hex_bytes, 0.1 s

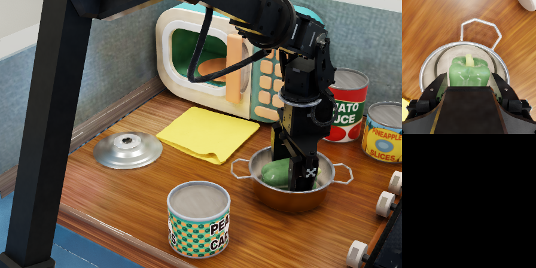R 104 368 525, 0 100 2, 20 2 -98, 52. Camera 402, 0 52 86, 100 0 0

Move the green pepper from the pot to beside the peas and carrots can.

80080080081882581D20A
